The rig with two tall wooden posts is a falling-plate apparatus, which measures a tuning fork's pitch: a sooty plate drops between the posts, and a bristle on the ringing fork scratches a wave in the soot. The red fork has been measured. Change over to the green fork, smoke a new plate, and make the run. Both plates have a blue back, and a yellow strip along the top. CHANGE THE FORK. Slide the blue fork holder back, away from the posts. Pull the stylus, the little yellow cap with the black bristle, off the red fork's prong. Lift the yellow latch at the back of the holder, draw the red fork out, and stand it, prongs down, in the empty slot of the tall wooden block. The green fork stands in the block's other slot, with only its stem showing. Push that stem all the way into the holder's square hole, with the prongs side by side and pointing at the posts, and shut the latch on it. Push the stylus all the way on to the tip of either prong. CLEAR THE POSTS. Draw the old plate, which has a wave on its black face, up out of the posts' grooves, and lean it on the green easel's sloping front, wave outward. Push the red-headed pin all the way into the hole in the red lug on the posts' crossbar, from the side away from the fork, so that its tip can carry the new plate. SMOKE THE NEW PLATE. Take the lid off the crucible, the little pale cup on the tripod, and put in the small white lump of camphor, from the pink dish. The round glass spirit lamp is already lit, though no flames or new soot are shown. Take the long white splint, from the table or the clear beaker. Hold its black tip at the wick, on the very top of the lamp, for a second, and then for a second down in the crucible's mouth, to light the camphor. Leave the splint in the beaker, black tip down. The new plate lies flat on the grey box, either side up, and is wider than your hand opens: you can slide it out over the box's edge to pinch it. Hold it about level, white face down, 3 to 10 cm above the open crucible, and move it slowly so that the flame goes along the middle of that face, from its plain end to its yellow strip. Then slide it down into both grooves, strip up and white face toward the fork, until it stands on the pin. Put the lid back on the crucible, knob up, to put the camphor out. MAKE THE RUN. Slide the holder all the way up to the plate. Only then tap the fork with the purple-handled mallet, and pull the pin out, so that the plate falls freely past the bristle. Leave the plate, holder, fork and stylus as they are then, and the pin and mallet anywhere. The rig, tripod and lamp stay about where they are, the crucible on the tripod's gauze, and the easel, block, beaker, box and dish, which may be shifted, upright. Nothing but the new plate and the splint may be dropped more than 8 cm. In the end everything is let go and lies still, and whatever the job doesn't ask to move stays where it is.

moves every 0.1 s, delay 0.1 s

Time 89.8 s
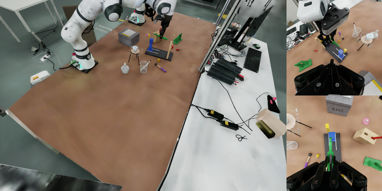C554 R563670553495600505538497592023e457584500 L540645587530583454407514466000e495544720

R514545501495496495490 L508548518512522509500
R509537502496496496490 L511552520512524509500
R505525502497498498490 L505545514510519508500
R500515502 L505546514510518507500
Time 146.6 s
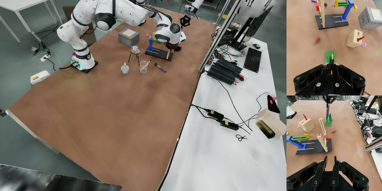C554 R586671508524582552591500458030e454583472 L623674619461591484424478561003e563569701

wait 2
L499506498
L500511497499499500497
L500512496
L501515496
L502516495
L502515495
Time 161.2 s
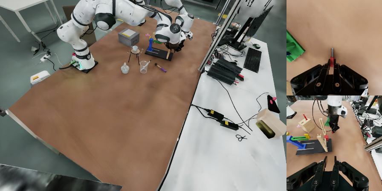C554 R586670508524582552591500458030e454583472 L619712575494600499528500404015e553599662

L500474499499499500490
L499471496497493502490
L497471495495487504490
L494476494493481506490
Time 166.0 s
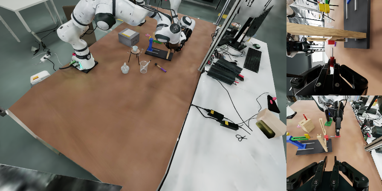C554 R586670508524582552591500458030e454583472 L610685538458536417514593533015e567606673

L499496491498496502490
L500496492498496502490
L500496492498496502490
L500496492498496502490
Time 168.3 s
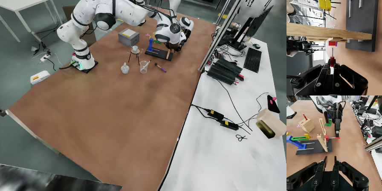C554 R586670508524582552591500458030e454583472 L609685537460534415511594532015e567605672

L500497502
hold
hold
L500502499
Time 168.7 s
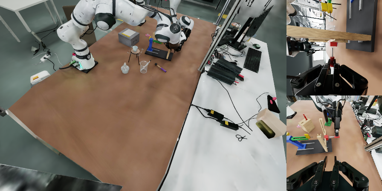C554 R586670508524582552591500458030e454583472 L608683537460534415511594532015e567603673

L500502499
L501501498
L501501498
L501501498
L501501498
L501501498
L501501498
L500501499
L499501499
L498501499
L497501500
L497501501
L496502501
L496502502
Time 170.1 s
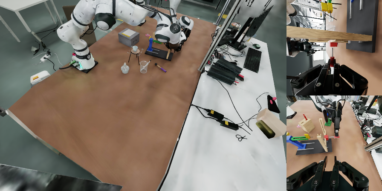C554 R586670508524582552591500458030e454583472 L608683537460534415511594532015e567603673

L495502502
L494501503
L493501504
L494500504
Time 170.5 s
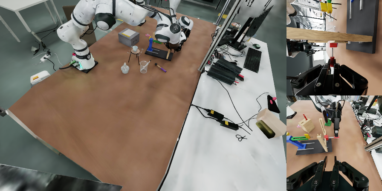C554 R586671508524582552591500458030e454583472 L607684537460533415511594532015e567603673

L495499504
L497498505
L497498505
L497498505
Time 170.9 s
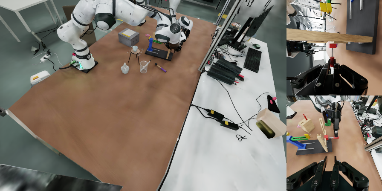C554 R586671508524582552591500458030e454583472 L607684537460533415511594532015e567602673

L497498504
L497499503
L498499502
hold
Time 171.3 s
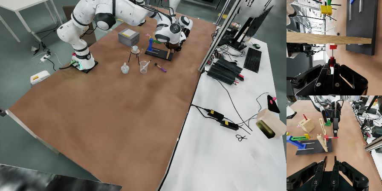C554 R586670508524582552591500458030e454583472 L606684538460534415511594532015e566601673

hold
L502500500
L503500500
L503500499
L502500499
L502500499
L502500499
L502500499
L498500501
L494500503
L489500504
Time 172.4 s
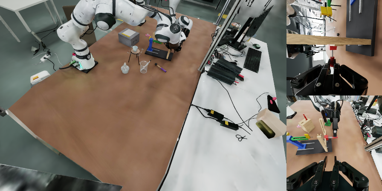C554 R586671508524582552591500458030e454583472 L605684538460534415511594532015e566600674

L486500506
L485500506
L485500506
L485500506
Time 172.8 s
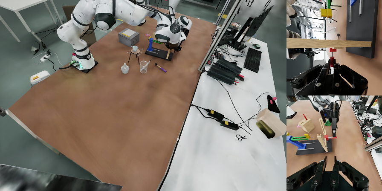C554 R586670508524582552591500458030e454583472 L603684539460533415511594531015e566598674

L487500505
L488500505
L488500504
L488500504
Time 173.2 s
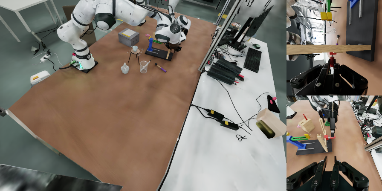C554 R586671508524582552591500458030e454583472 L601684540460533415511594532015e566597675

L488500504
L490500504
L492500503
L493500503
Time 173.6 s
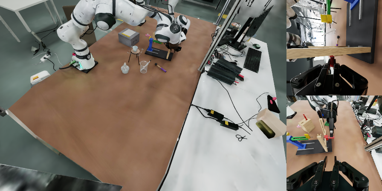C554 R586671508524582552591500458030e454583472 L599684540460533415511594532015e565595675

L494500502
L495500502
L496500502
L497500501
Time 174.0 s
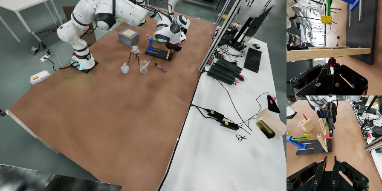C554 R586670508524582552591500458030e454583472 L599684541460534415511594532015e565595675

L498500501
L498500501
L498500501
L498500500
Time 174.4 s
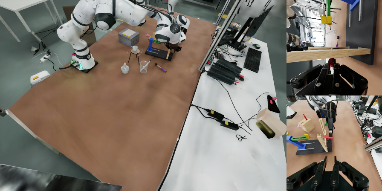C554 R586670508524582552591500458030e454583472 L599684541460534415511594532015e565594675

L498500500
L498500500
L498500500
L498500500
L498500500
L498500500
R485499502496497500500 L498500500500500500526
R470497503493495500500 L498500500500500500526
R457496504490494500500 L498500500500500500526
R445494503488493500500 L500500500500500500517
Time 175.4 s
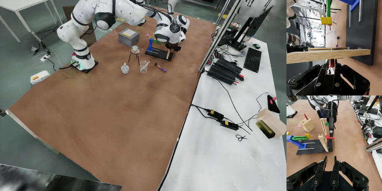C554 R582670510523583551592499461030e452579473 L597684541459534415511594532039e565594675

R437493500486492501500 L504498499500499500505
R434494497485492501500 L506498499
R432495494485492501500 L510495508
R432496494485491501500 L514493516
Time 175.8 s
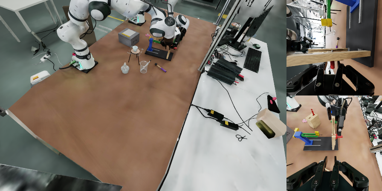C554 R570668513520587544594496467030e445570476 L597684541460534415511594532041e565593676

R433498494485491501500 L516491523
R434498494485491501500 L516489530501500499492
R435497495486491501500 L515489534501501498492
R436497496486491501500 L513489535502502497492
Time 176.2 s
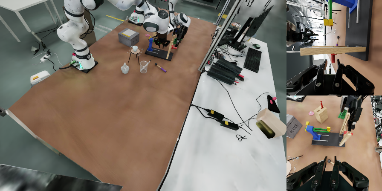C554 R555667514515592536597494475030e435560480 L603680548461534414511594532034e566590680

R438496496486491501500 L512490540503503495500
R439496495486491501500 L512492544504505492500
R439496495487491501500 L513493547504506489500
R450498493489493501500 L509495538504505491500
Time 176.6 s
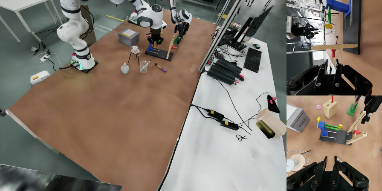C554 R541665515511595528598494483030e426553485 L608677559462537415517593533033e566583685

R449498493489493501500 L508496539504505490500
R448498493488492502500 L507497541505506489500
R443498493487491502500 L508496546506507488500
R452498493489493502500 L506496537505506491500
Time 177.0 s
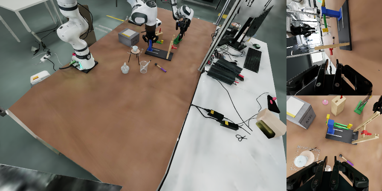C554 R530664517509597522599494489030e417548490 L612675570463543418528590534033e564577690

R449497493488492503500 L502496538505507490500
R445496493487491503500 L498499539505508487500
R442497493487490504500 L496501542506509486500
R438496494486490504500 L494501544507509484500
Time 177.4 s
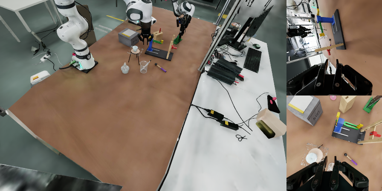C554 R519663518505599515600496496030e408545495 L614674581463549421539585535033e561571694

R436495494486490504500 L493500546507509484500
R437495493485490503500 L492500545507509483500
R452496490488493502500 L489502547508510482500
R466498488491495501500 L487503549509512480500
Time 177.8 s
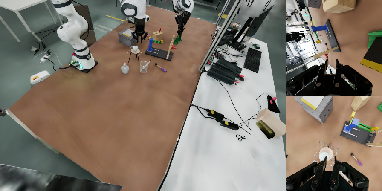C554 R505661520501600506600499505030e398544500 L611673593465558427555576535033e556564698

R478500486493497501500 L489503541508510483500
R485502487495498501500 L487503541508511483500
R488503488496498501500 L484504542509512482500
R489503489496498501500 L487504534508511484500
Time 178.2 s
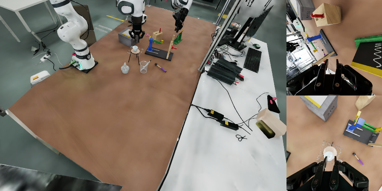C554 R502661519501600504600499506030e393543502 L607675605468568435570564532033e549557702

R490502489496499501500 L484503536508512484500
R493500491497499500500 L482504537508513482500
R496498494 L485503531508511485500
R498498497 L482503532508512484500
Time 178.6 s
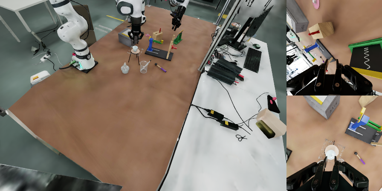C554 R500662517500600501600500507030e392543503 L601676616471576442582551527033e542552705

L479503533509514483500
L483503527508512485500
R501501502 L479503528508513485500
R502501502 L477503529509515484500
